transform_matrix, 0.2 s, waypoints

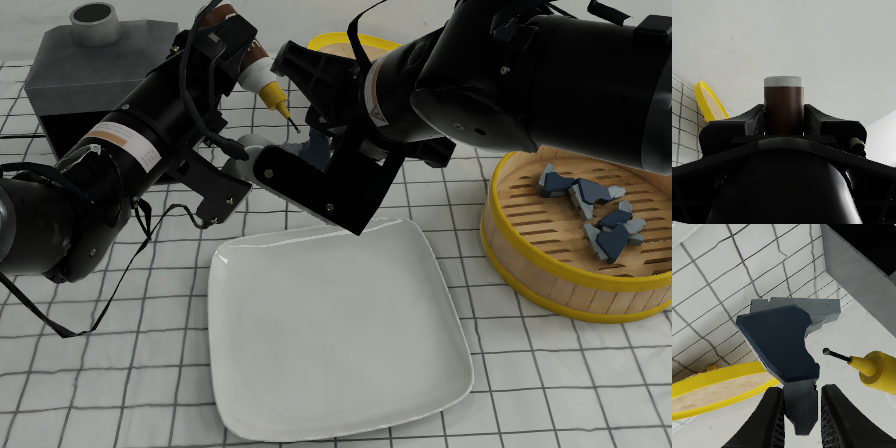R 408 63 204, 68 34 -65, 11 82 56, 15. L 476 146 233, 87 -48 8, -33 -44 84, 35. Camera -4 67 527, 68 -1 -74, -3 -100 -1
right matrix: -0.727 0.115 0.677 0.408 0.451 0.824 0.344 0.063 -0.519 0.555 -0.650 0.204; gripper: 0.015
left matrix: 0.368 -0.325 0.871 0.476 0.755 -0.443 -0.484 0.146 0.543 0.835 0.083 0.233; gripper: 0.035

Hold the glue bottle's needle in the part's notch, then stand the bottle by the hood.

right matrix: -0.726 0.115 0.678 0.408 0.451 0.824 0.344 0.063 -0.519 0.555 -0.650 0.204; gripper: 0.000
left matrix: 0.357 -0.317 0.879 0.469 0.763 -0.444 -0.470 0.142 0.539 0.838 0.084 0.226; gripper: 0.018
